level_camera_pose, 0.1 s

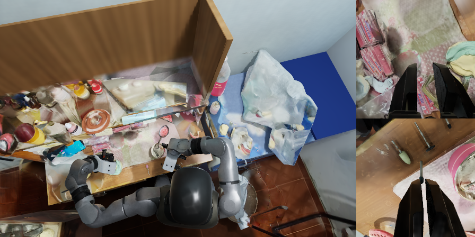R -12 1014 144, -8 100 -5, -95 -7 30, 3. L -278 961 122, 39 85 35, -17 43 -89, 15. Camera 1081, 1 95 30, 100 -1 0
R497753286492600495405493530003 L431740281539585535483543411015

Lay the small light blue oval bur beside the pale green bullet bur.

R501755286496600491400496502000 L431740281539585535483544412016
